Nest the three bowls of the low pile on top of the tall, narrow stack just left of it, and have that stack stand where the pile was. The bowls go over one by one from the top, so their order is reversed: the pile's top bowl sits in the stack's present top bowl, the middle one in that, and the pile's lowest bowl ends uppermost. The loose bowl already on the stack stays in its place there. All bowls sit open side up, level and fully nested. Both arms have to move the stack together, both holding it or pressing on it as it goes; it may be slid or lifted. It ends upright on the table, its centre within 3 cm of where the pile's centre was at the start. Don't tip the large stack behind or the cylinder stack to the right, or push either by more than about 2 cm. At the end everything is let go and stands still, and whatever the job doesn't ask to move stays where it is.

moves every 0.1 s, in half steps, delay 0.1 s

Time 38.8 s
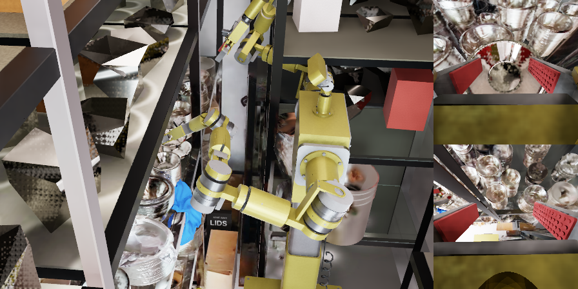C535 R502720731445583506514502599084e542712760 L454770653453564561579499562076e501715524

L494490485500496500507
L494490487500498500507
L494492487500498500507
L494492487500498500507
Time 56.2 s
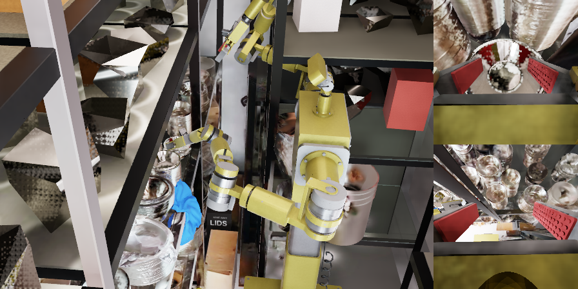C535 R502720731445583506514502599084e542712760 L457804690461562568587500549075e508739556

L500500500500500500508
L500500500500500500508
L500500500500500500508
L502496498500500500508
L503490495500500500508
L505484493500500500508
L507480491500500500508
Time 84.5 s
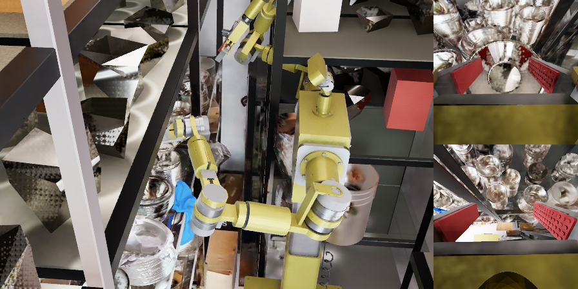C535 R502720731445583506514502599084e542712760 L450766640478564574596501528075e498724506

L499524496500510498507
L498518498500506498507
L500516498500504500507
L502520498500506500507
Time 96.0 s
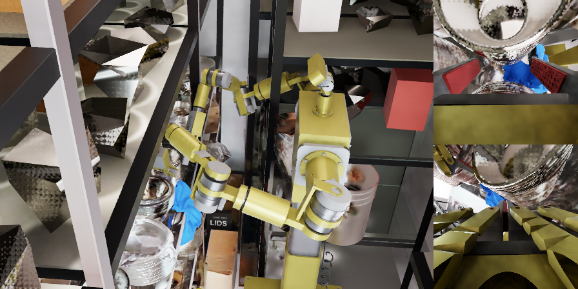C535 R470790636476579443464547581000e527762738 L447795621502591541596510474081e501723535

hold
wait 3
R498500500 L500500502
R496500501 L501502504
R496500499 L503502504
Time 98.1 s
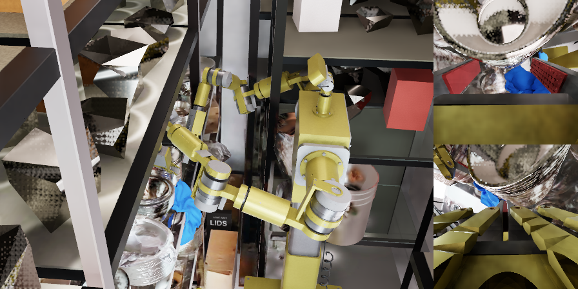C535 R469791643474581448466543584000e528761740 L448796627501590544596512475082e501724536

R505500522504504501500 L508500525506500503500
R506500525506502501500 L508502525
R506500527506502501500 L508502527504502501500e501502508
R504500518 L507500521
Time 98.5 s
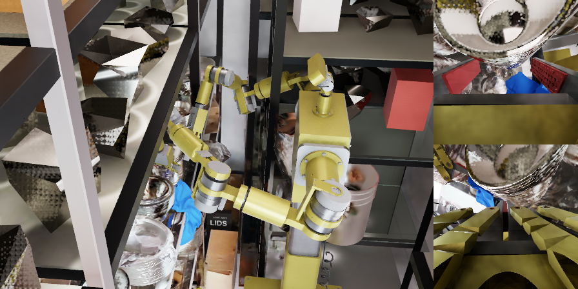C535 R471791647473583451466540585000e529761742 L449796633499588548596515475082e501724535

R506500517504502499500 L508502517504500499500
R509500523508502499500 L511502523506498499500
R511500523508502499500 L514502524506498499500
R512500525506502499500e503502504 L514500526506500499500
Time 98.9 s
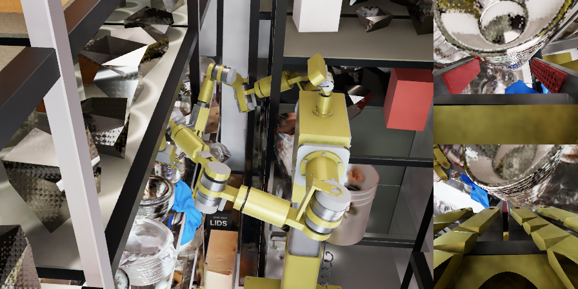C535 R473791651473585455468536588000e529760743 L451797637499586551596515477082e501725535

R507500519e502506502 L511500519
R506500517506502501500 L511502519504500499500
R509500523508504501500 L512500525506498499500
R509500523508502499500 L514502526506498499500
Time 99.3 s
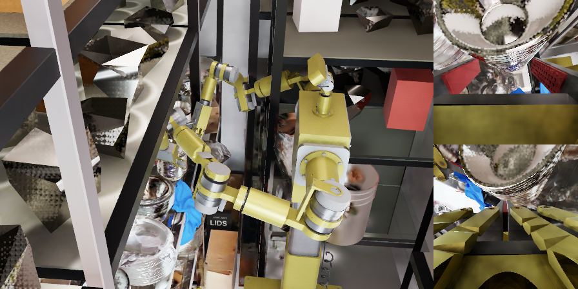C535 R475791656472587460470532590000e529759744 L453796642499584554596515478082e500725535

R509500523508502499500 L514502526
R508500517 L511502519504500499500
R505500520506502501500 L507502521506500499500
R503500524510504501500 L506502525506498499500
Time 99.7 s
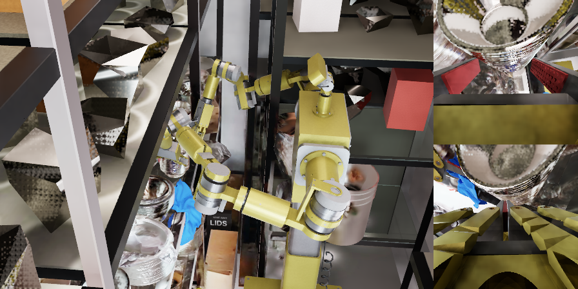C535 R476791661471589465471527592000e529758745 L454797647499582557596516479082e500726536

R503500524510504503500e497500494 L508502527506498501500
R504500526508504503500e499506496 L506500527506498501500
R502500518506504501500 L505502522
R501500520506504501500 L505502522504498501500
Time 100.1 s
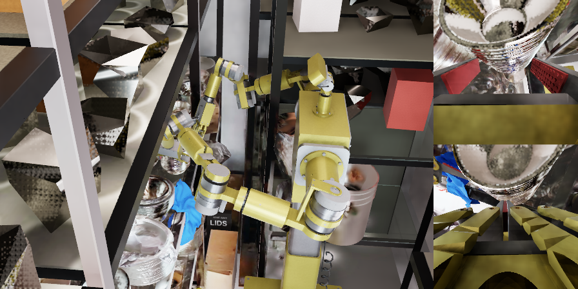C535 R477792666469591472474520594000e529756745 L455797652497580560597517482082e500727536

R503502524508504501500 L506502527506496501500
R503502524510504501500 L506502527506498501500
R501500524510504503500 L506502527506498501500
R501500520506502501500e499508490 L505502522506498499500
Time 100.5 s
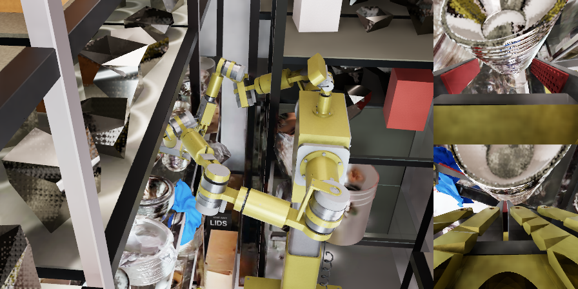C535 R477792671467592480477513596000e529755745 L456797658495576564597519485083e501728537

R501500518506504501500e498512488 L505502520506498499500
R502500518508504501500 L503502524506496501500
R502500518508502501500 L503502524504496501500
R501500518506504501500 L505502520504498501500
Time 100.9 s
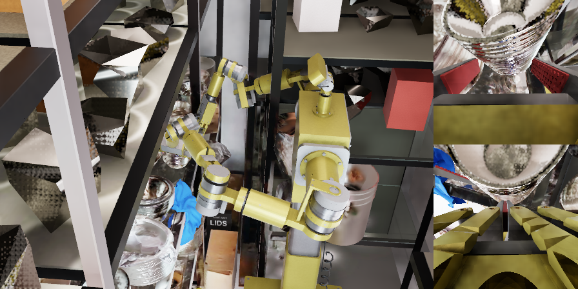C535 R477792676466593486479507598000e528756744 L457797663493574567597520488083e501729538

R500500516506504501500e499510490 L504500518504498501500
R502500514506502501500e498514486 L502502516504498499500
R501502506 L502502512
R499502508502502502500 L504502512502498502500
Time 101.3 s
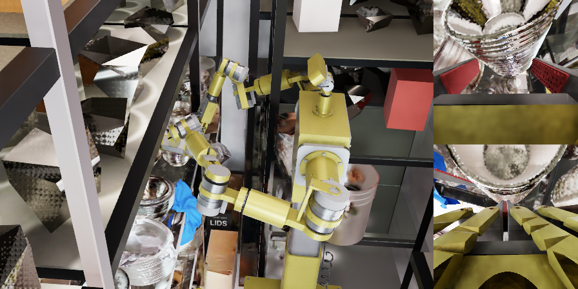C535 R477792679465593490482503598000e528756743 L457797666492572569597521490083e501730539

R499500510504504501500 L502500512504498501500
R501500510 L501500510
R501500508502502502500e498514488 L501500510502498500500
R499502508504502501500e498516484 L501500510504498501500
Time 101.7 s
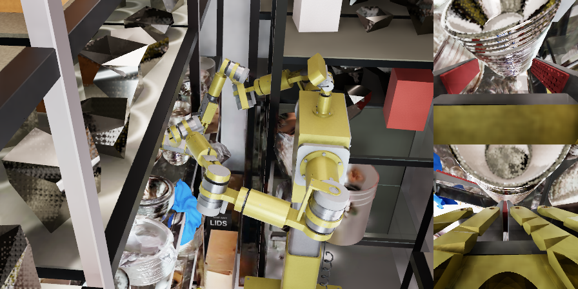C535 R477792682464593494484500599000e528757742 L457797669490570571597521492083e501730540

R501502504 L501502508
R499500506502500500500 L501502506
R499500506 L501500508502498500500
R501500504502502500500 L501500508
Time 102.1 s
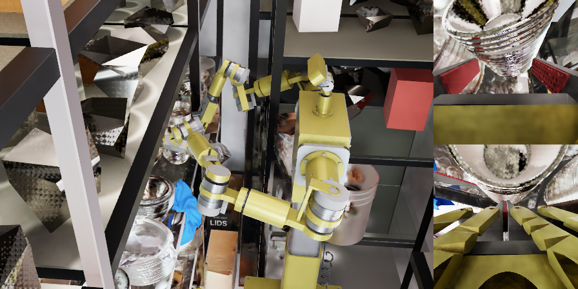C535 R477792682464593495484499599000e527758741 L457797670489569572597522493083e501731540

R501500504e498512486 L501502506
R501500504e498516486 L501500506
R500502502502500500500 L501500506502500500500
R501500504 L501500506
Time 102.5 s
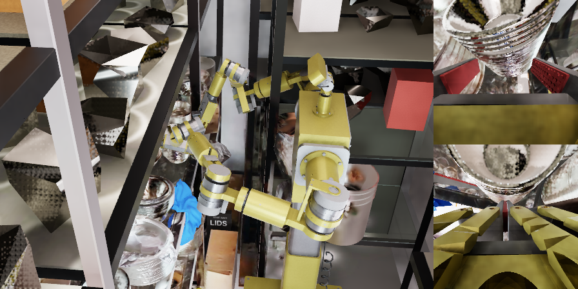C535 R477792684463593497485498599000e527759740 L457797671489568572597523493083e501731541

R501500504502502502500 L503502504502500500500
L503500506
R500500502 L501500506502498502500
R499500504e499512490 L501500504
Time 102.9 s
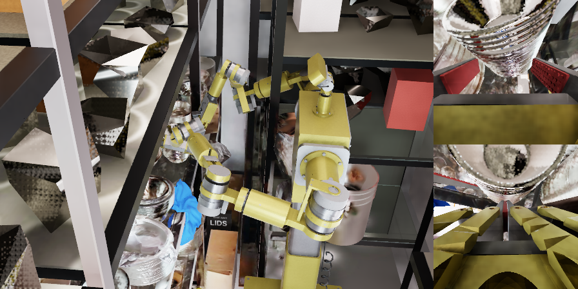C535 R477792684463593498486496599000e527760739 L457798673488567573597522495083e501732541

R499500506502500500500e498512488 L502502502
L503500506
R500500502502500500500 L501500506
hold
